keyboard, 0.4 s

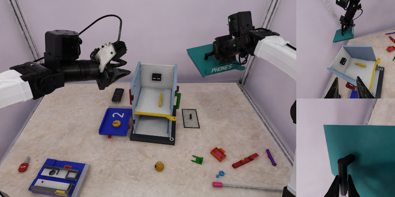R 283 371 736, -14 58 81, 22 81 -54, 14. L -71 307 508, 81 26 53, 37 48 -79, 31. Camera 664, 0 65 76, 100 0 0

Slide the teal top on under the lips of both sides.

R> a31 r30 s14 i3 q1 x14 L> d25 f5 w19 i4 e3
